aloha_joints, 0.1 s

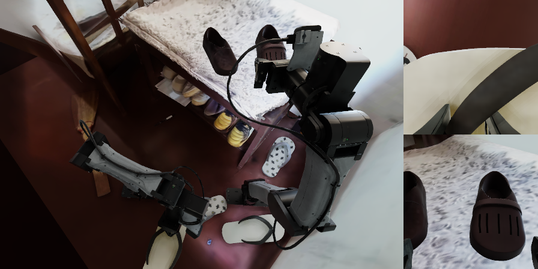R joints 11 69 127 -73 0 0, 236 -184 552, 95 19 -26, 19 -98 1, 97. L joints -110 69 52 -68 31 -4, -147 74 145, -51 9 -86, -82 27 51, 30. Camera -154 -14 871, 47 1 -88, 6 -100 2
[-1.920, 1.198, 0.907, -1.180, 0.534, -0.074, 0.30, 0.185, 1.207, 2.214, -1.268, -0.006, -0.007, 0.99]

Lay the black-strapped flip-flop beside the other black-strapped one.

[-1.941, 1.216, 0.948, -1.194, 0.618, -0.025, 0.00, 0.218, 1.175, 2.151, -1.217, -0.019, -0.007, 1.00]
